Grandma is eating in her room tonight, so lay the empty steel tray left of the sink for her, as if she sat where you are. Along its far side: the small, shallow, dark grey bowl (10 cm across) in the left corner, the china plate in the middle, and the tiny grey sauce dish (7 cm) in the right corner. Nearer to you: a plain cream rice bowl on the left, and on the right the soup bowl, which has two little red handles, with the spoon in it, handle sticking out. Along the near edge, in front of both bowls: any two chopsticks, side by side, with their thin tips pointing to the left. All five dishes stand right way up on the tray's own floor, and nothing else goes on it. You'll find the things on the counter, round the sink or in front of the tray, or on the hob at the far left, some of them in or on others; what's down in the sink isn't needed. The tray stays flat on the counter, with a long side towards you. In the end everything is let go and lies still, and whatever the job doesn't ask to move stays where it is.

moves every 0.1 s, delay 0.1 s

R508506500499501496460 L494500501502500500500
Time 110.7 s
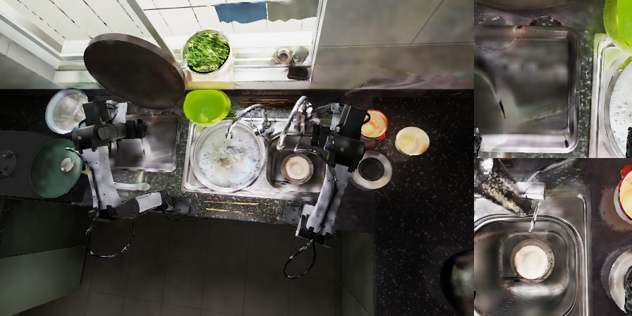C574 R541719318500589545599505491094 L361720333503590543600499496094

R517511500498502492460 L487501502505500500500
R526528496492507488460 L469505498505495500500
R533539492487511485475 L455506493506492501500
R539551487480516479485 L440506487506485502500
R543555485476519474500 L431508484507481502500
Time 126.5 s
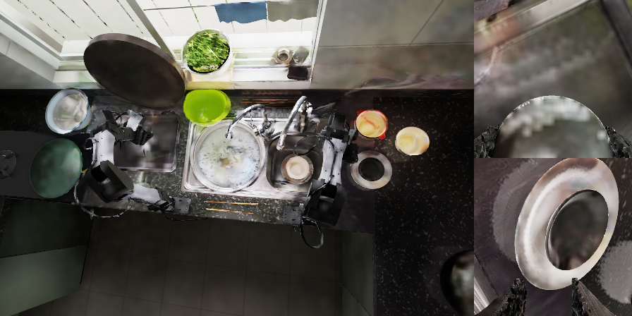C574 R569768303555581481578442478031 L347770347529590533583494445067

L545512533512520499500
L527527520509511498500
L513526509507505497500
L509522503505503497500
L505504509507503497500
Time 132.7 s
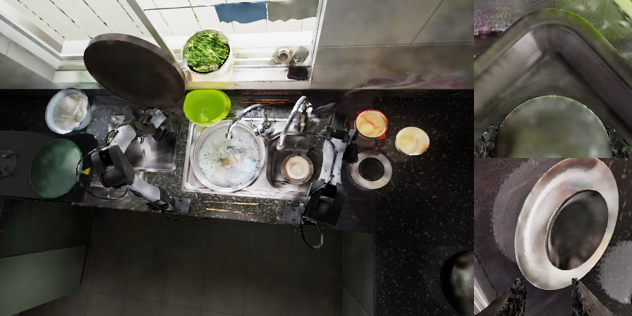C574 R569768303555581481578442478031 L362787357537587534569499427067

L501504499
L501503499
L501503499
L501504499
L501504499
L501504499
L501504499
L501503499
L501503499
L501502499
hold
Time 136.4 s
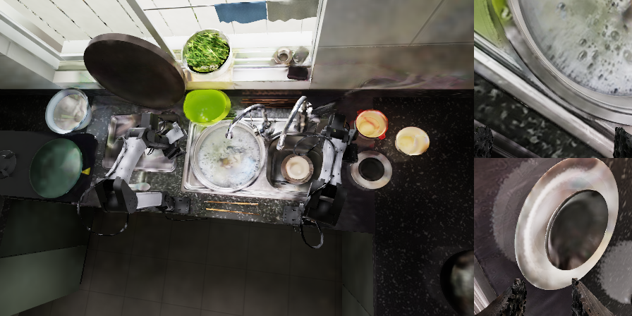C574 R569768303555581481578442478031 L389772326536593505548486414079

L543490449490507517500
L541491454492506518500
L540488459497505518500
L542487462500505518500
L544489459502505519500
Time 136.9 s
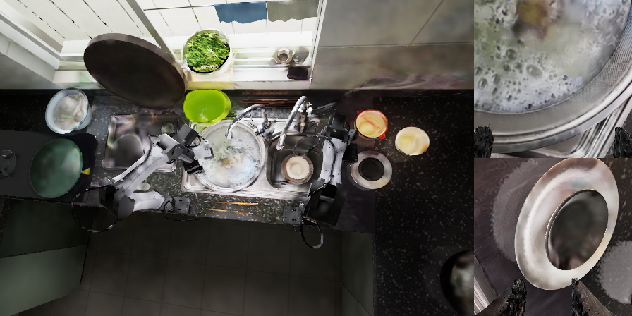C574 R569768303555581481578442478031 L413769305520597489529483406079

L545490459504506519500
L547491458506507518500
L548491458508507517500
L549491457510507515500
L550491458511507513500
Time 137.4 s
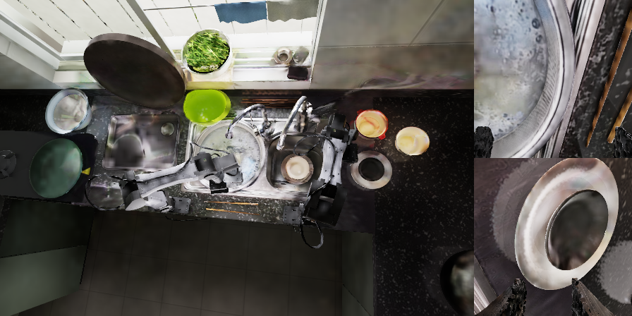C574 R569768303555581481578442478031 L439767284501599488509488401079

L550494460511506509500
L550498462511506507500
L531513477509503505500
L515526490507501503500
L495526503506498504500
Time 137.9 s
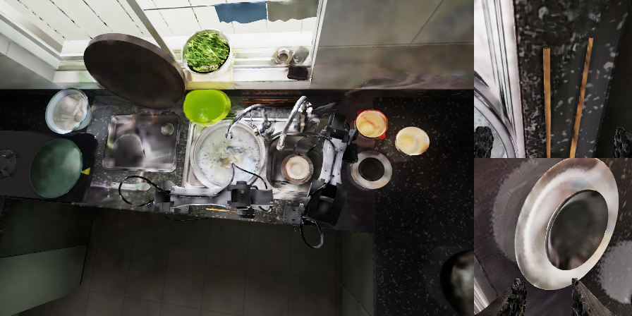C574 R569768303555581481578442478031 L462770264494600495494494400079

L493522509506497503500
L495514509506497503500
L497508509506498502500
L498505509506498502500
L497504509506498502500
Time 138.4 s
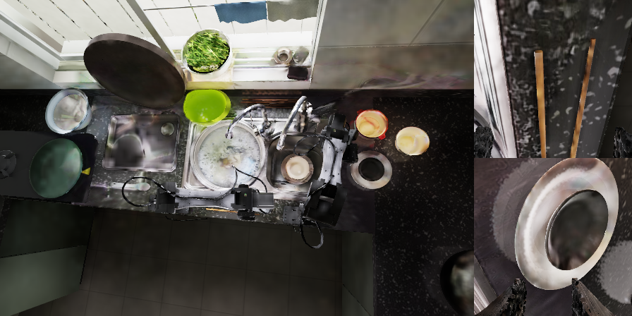C574 R569768303555581481578442478031 L461775264493600495494495400079

L496504509506498502500
L495504509506498503500
L495504509506498503500
L495503509506498503500
L495503509506498503500
L495503509506498503500
L495504509505498503500
L495503509505498503500
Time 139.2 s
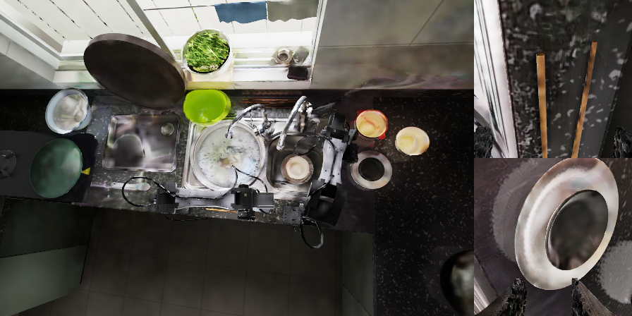C574 R569768303555581481578442478031 L461776264493600496494496400079

L495503508505498503500
L495503507504498503500
L495503506504498503500
L495503506504498503500
L495502505504499503500
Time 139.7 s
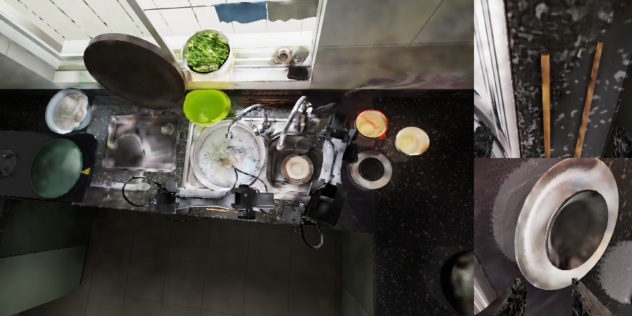C574 R569768303555581481578442478031 L461776265493600497495497400079

L495502506503499502500
L495502506503499502500
L495502506503499502500
L496501505503499502500
L496501505503499502500
L496501505503499502500
L496501505503499502500
L496501504503499502500
L496501504503499502500
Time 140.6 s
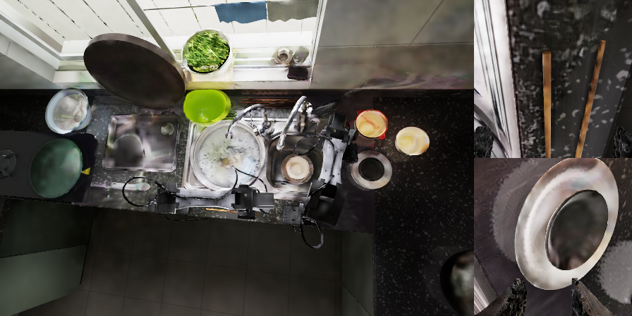C574 R569768303555581481578442478031 L461776265493600498495498400079

L496501503502499502500
L496501503
L496501502
L496501502
L496501502
L496501502
L496501502
L496501502
L496501502
L496501501
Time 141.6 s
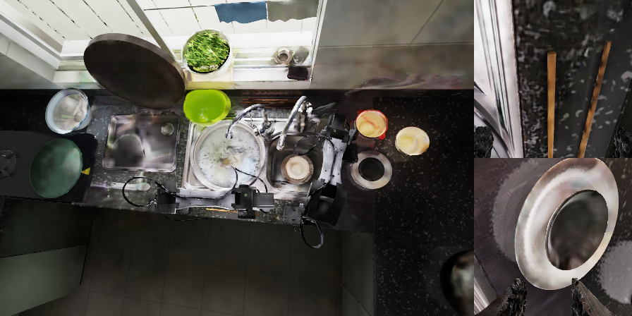C574 R569768303555581481578442478031 L461776266493600499496499400079

L496501501
L497501500
L497501500
hold
hold
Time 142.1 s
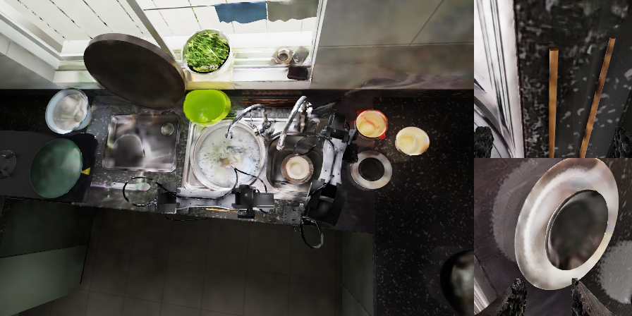C574 R569768303555581481578442478031 L460776266491600500496500400079

hold
hold
L502505500500501499460
L504510501500501498460
L504516501500501498475
L507519502500501496495
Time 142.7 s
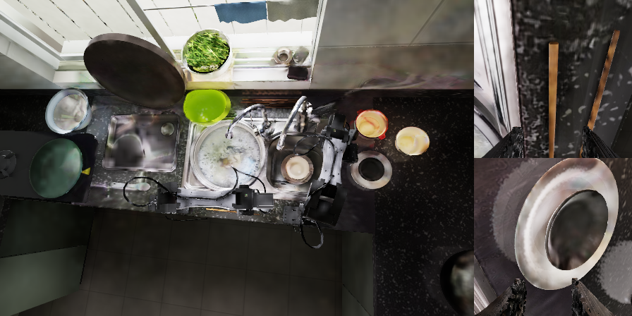C574 R569768303555581481578442478031 L458779266489599500496500400037

L509519502500501495500
L510517502500501495500
L511515502500501495500
L511513502500501495500
L510512502500501495500
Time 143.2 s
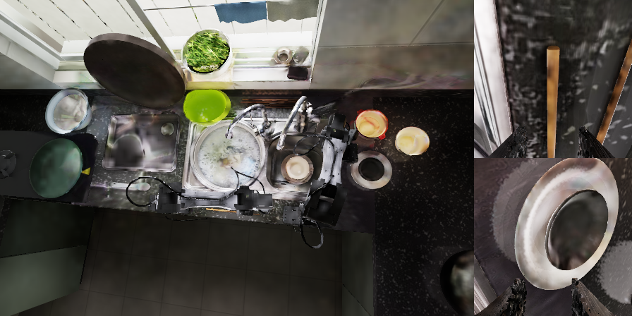C574 R569768303555581481578442478031 L457785266488599500496500400035

L510511502500501495500
L510509502500501495500
L510508502500501496500
L509507502500500496500
L507506501500500497500
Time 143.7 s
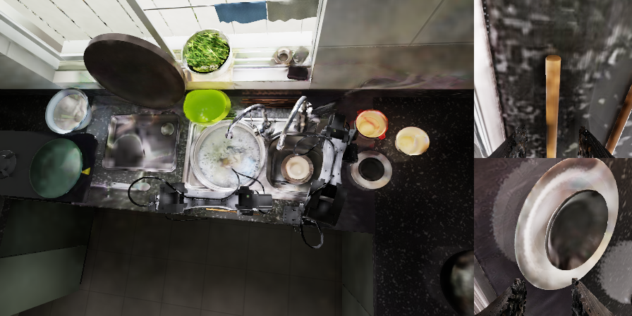C574 R569768303555581481578442478031 L457789266488599500496500400035

L507504501500500497500
L507503501500500497500
L507503501500500497500
L507503501500500497500
L507503501500500497500
L507503501500500497500
L507503501500500497500
L507503501500500497500
L507503501500500497500
L507503501500500497500
L507503501500500497500
L507503501
L506503501
L509505501500500496483
L512508501500500494483
L508508500499500496491
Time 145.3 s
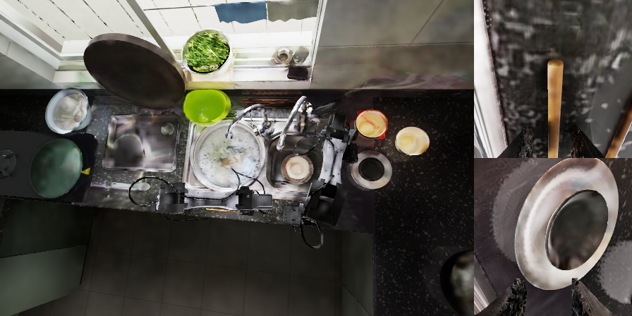C574 R569768303555581481578442478031 L457789266489599501496500400023

L503508500499500499500
L503508500
L503508500
L503508500
L503508500
L503508500
L503508500
L503508500
L503508500
L503508500
L503508500
L503508500
L503508500
L503508500
L503507500499500499481
L503506500499500499481
L503505500499500499495
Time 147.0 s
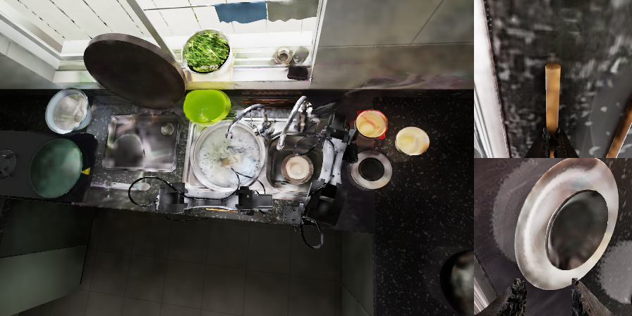C574 R569768303555581481578442478031 L458789266490599501496500400006

L503504500499500499495
L505488500499500497495
L506472500499501495495
L499457501495502495495
L492443503491504495495
L472446516488503493495
L455456527485503492495
L439471535484502492495
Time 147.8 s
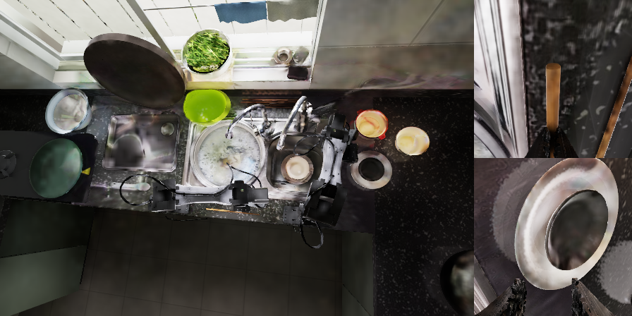C574 R569768303555581481578442478031 L453781271491600496496496400006

L437482537484503491495
L437484532486505489495
L437482529487506486495
L436479526491507484495
L434477523494508484495
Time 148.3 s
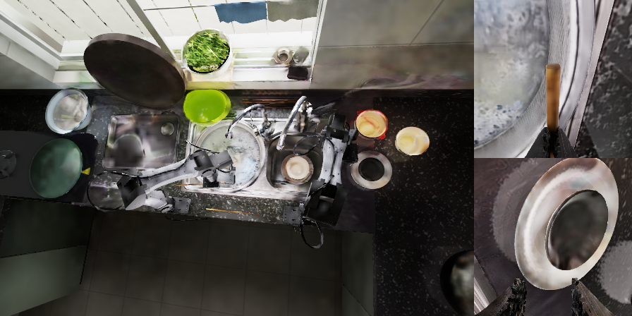C574 R569768303555581481578442478031 L422777290497598480504480402006

L430478520500510488495
L428479520505512491495
L428481517509514495495
L428484516511515498495
L428487516513516502495
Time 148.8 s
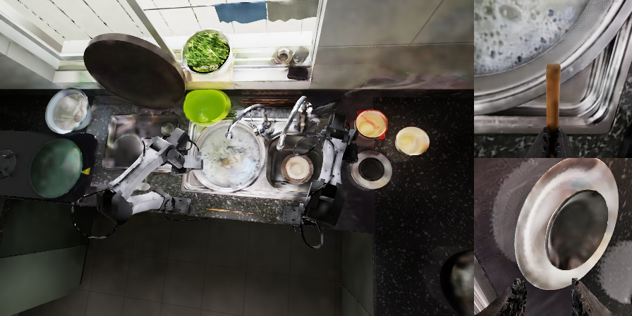C574 R569768303555581481578442478031 L393772303508599485504485401006

L427489518513517505495
L424490520512516509495
L422491523511516512495
L424495524510512512495
L426499526509509512495
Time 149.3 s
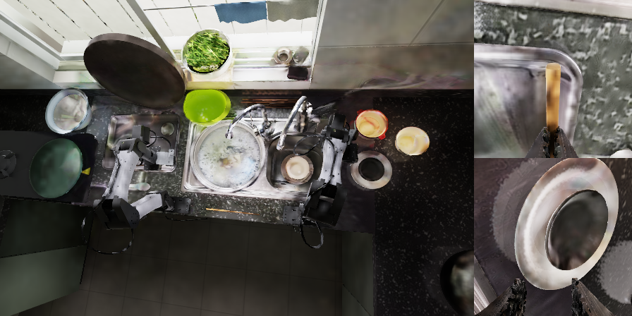C574 R569768303555581481578442478031 L362771311500600497502497400006

L449511522507508509495
L471521518506509506495
L490520512505508503495
L498519504502506501495
L498507505503504501495
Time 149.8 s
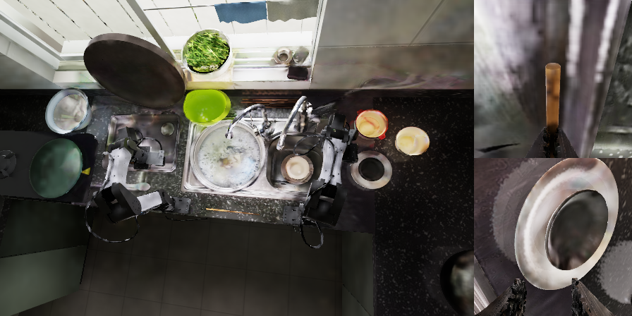C574 R569768303555581481578442478031 L348779314493600497498497400006

L498500507504503501495
L498496507504503501495
L499496505503503501495
L499496504502503500495
L499496503502502500495
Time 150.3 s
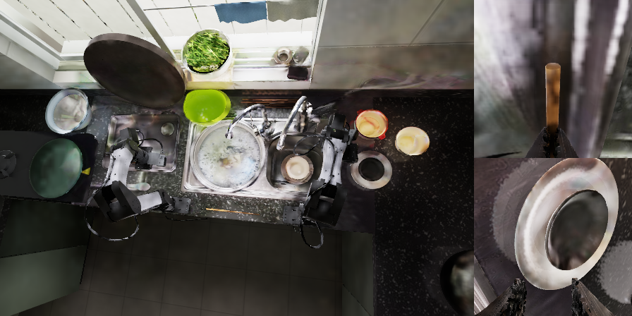C574 R569768303555581481578442478031 L347781314493600499497498400006

L499496503502502500495
L499496503503502500495
L499496504503502500495
L499496503503502500495
L499496503502502500495
L500496503
L500496503
L499500505503502501495
L498504507504502501495
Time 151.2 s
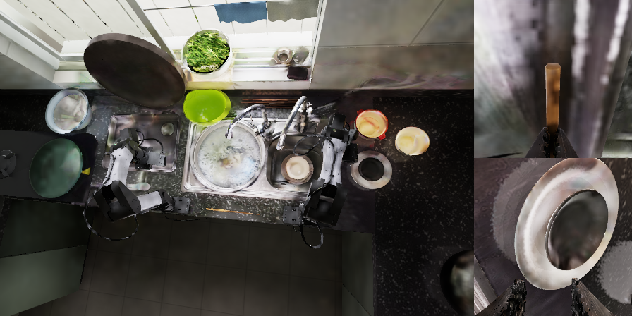C574 R569768303555581481578442478031 L347781314493600499496498400006

L498508506504502501495
L499510506504502501495
L499509506504502500495
L498508506503502500495
L498505506503502500495
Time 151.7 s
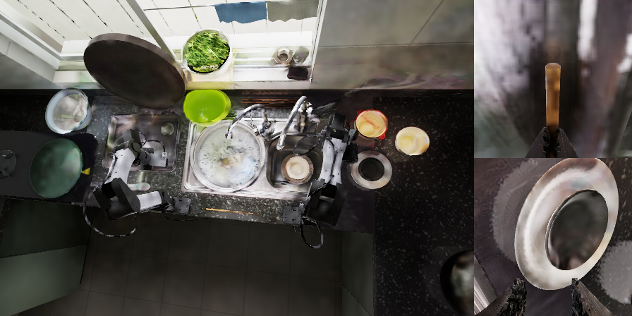C574 R569768303555581481578442478031 L347786314493600499496499400006

L499504505503502500495
L499502504503502500495
L500502502
hold
L501499502
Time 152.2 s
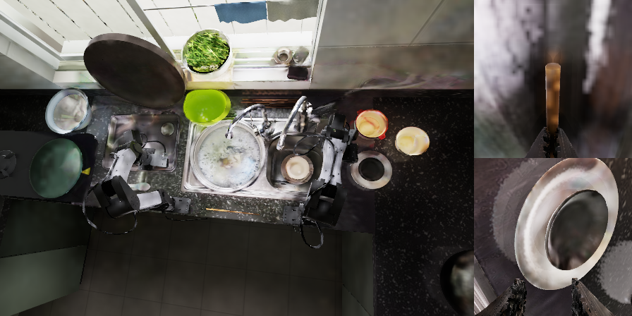C574 R569768303555581481578442478031 L346788315491600500496499400006

L502499502
L502499501
L502499502
L502499501
L502499501
L502499502
L502499502
L502499501
L502499501
L502499502
L502499501
L503499502501501498514
L504499502502501497508
L506487499501502497505
L507476494498502496500
